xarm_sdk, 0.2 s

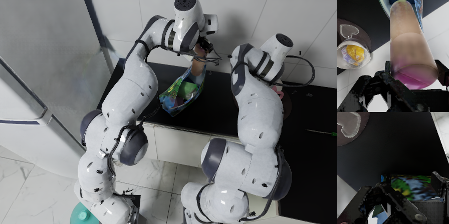R 527 -367 296, 17 19 -97, -77 64 -1, 64. L 643 -183 446, 43 -28 -86, 71 69 12, 67. Camera -121 -50 1087, 53 2 -85, 2 -100 -1
right.set_servo_cartesian([527.0, -366.6, 296.3, -179.6, 14.8, -129.8])
right.set_gripper_position(623)
left.set_servo_cartesian([643.4, -183.0, 446.5, 171.7, 29.9, 130.1])
left.set_gripper_position(648)

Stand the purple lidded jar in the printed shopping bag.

right.set_gripper_position(622)
left.set_servo_cartesian([643.4, -190.0, 448.6, 170.9, 30.5, 129.8])
left.set_gripper_position(265)
